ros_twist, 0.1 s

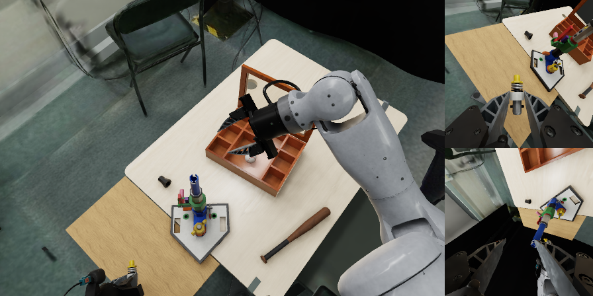R 383 -191 307, 35 68 -64, -86 -4 -51, 49. L 259 136 111, 40 -41 -82, -31 -90 30, 24. Camera 91 -19 902, 41 -23 -88, -48 -88 0

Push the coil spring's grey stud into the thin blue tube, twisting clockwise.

right_twist: {linear: {x: -0.046, y: 0.072, z: -0.002}, angular: {x: -0.06, y: -0.44, z: 0.50}}
right_gripper: {position: 0.050}
left_twist: {linear: {x: -0.008, y: -0.033, z: 0.045}, angular: {x: -0.32, y: -0.04, z: -0.67}}
left_gripper: {position: 0.000}
